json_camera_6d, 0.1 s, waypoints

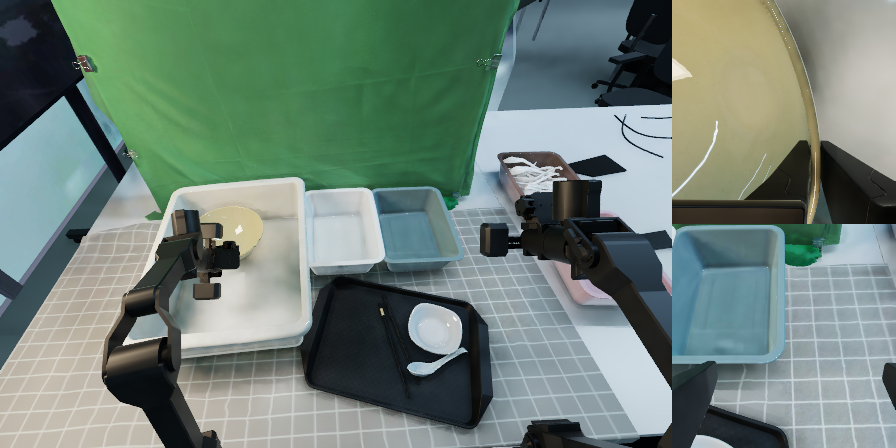R 361 23 678, -3 -7 100, 100 -2 3, 86. L -316 103 877, -1 17 98, 3 98 -17, 3. Camera 794, -1 -69 -72
{"right": {"position": [0.361, 0.023, 0.678], "rotation": [-0.021, -0.997, -0.075, 0.999, -0.023, 0.029], "gripper": 0.086}, "left": {"position": [-0.316, 0.103, 0.877], "rotation": [0.999, -0.030, 0.013, 0.031, 0.984, -0.174], "gripper": 0.003}}

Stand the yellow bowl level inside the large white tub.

{"right": {"position": [0.361, 0.023, 0.678], "rotation": [-0.020, -0.997, -0.076, 0.999, -0.023, 0.029], "gripper": 0.086}, "left": {"position": [-0.315, 0.111, 0.884], "rotation": [0.999, -0.031, 0.011, 0.033, 0.982, -0.184], "gripper": 0.040}}
